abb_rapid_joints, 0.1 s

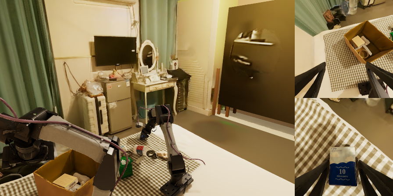R joints -31 142 114 -49 -32 -65, 491 -425 25, 43 35 -83, 62 -79 -1, 65. L joints 45 73 100 -88 30 54, 230 340 361, 65 -6 -76, -25 -96 -13, 89. Camera -439 409 772, 68 -66 -32, -69 -72 0
T_ROB_R: MoveAbsJ [-31.1,142.4,113.9,-48.7,-31.8,-65.3], vmax, fine, tool0;
T_ROB_R: g_MoveTo 65.3;
T_ROB_L: MoveAbsJ [44.8,73.2,99.5,-87.8,30.0,54.2], vmax, fine, tool0;
T_ROB_L: g_MoveTo 89.5;

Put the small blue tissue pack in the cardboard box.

T_ROB_R: MoveAbsJ [-31.1,142.0,113.3,-48.5,-31.7,-65.3], vmax, fine, tool0;
T_ROB_R: g_MoveTo 58.0;
T_ROB_L: g_MoveTo 89.6;
